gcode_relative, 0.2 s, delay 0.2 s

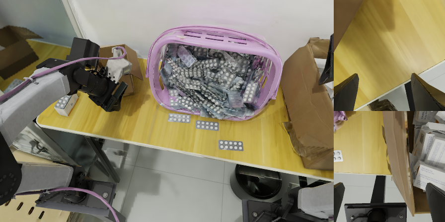R 276 -359 313, 47 -2 -88, -3 -100 1, 87. L 273 249 125, 43 -32 -84, -59 -81 1, 57. Camera -121 17 716, 54 7 -84, 12 -99 0

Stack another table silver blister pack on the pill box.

T2 G91 G1 X0.2 Y-25.4 Z-1.8 A0.3 B0.0 C-4.0 S56.3
